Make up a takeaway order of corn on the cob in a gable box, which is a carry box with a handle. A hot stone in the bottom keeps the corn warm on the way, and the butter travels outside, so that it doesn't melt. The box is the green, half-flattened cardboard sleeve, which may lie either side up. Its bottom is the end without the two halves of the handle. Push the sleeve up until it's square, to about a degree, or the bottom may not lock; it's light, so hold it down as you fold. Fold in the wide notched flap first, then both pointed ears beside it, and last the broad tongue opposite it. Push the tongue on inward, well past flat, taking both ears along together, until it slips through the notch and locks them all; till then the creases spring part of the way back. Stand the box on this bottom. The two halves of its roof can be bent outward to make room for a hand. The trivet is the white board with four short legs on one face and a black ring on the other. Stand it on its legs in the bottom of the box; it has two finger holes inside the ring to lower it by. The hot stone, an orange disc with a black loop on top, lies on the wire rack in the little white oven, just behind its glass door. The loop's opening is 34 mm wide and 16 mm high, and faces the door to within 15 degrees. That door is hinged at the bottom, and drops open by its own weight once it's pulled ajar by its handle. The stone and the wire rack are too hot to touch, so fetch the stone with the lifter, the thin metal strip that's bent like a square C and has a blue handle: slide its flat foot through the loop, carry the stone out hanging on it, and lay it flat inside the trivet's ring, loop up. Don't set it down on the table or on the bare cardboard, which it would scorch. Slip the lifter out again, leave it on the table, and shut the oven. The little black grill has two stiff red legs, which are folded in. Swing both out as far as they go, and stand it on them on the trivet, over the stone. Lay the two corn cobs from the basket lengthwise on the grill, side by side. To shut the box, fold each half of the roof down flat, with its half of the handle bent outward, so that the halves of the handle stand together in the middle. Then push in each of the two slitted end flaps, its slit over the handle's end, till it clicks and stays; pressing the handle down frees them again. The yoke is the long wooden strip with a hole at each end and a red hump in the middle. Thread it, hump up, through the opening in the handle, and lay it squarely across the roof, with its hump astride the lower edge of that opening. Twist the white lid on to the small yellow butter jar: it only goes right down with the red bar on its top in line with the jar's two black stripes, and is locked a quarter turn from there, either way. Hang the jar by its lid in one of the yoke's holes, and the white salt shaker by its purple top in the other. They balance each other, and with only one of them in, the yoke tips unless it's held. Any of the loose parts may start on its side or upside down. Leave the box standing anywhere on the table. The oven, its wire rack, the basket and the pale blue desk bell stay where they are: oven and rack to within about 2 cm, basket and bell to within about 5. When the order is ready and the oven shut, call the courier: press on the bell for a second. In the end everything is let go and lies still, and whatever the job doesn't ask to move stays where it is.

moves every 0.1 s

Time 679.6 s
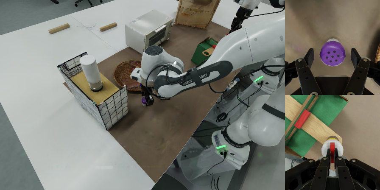C555 R655624466500600500525500597009e772548438 L513671356499600498466502594069e617553325

L500501502
L500501502
L500501502
L500501502502500499460
L500500502502500499460
L500500502501500500460
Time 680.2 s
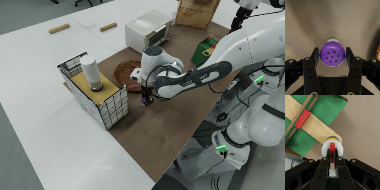C555 R655624466500600500525500597009e772548438 L513671356499600498467501594049e617553325

L500500502501500500460
L500500502501500500460
L500500502501500500460
L500500502501500500460
hold
hold
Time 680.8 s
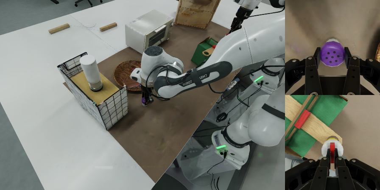C555 R655624466500600500525500597009e772548438 L513671356499600499467501594046e617553325

hold
hold
hold
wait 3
L501485500
L502470501
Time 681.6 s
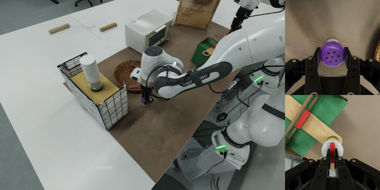C555 R655624466500600500525500597009e772548438 L513671356499600499467500594046e617553324

L503455501
L504456500
L514456506499502499490
L523459511498504499490
L530460516498505499490
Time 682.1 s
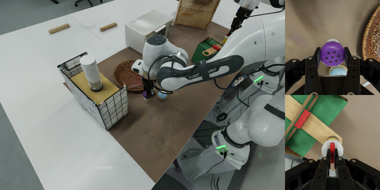C555 R655624466500600500525500597009e772548438 L515658360499600502469498595046e622551322

L525468511497504499490
L528471511497504500490
L532474512496504500490
L538475516496505500490
L533479511496504500490
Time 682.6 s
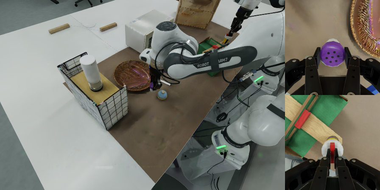C555 R655624466500600500525500597009e772548438 L524650369501600503478497598046e629549319

L534478512496503501490
L535477511496503501490
L539475514496504501490
L533478510496503501490
L534478510496503501490
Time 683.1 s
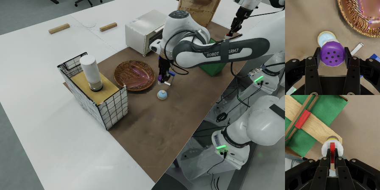C555 R655624466500600500525500597009e772548438 L535644378501600503486497599046e635548316

L535478511496503501490
L538477514496504502490
L531480510496503502490
L532481510496503502490
L533481511496503501490
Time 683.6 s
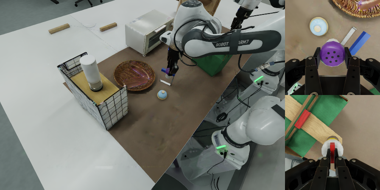C555 R655624466500600500525500597009e772548438 L546639386501600502495498600046e640548314

L537480514497504501490
L531482510497502501490
L532482512497502501490
L534482513497503501490
L538481517498504501490
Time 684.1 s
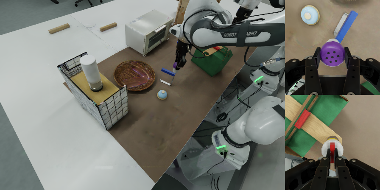C555 R655625466500600500525500597009e772548438 L557634394500600501503499600046e644548312

L532484513498502501490
L533484515498502501490
L535484516498502500490
L539483520499503500490
L531484515
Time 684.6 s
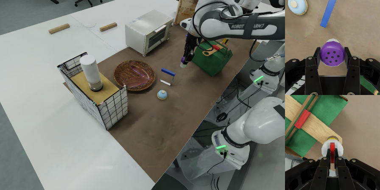C555 R655625466500600500525500597009e772548438 L569631403500600501512499599046e647548311

R500500501 L532483516499502500490
R500501501499500499492 L533482518498503500490
L537482522498504500490
L530484517
R500500500499499498492 L531484518499502500490
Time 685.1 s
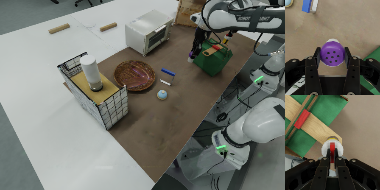C555 R655625466501600500526500597009e771548438 L581628411499600501521499598046e648548311

L532484519499502499490
R500499500499499498492 L536483523498503499490
L529484518
R501499500499499497492 L529485520498502500490
R501499500499499497492 L530486522498503500490
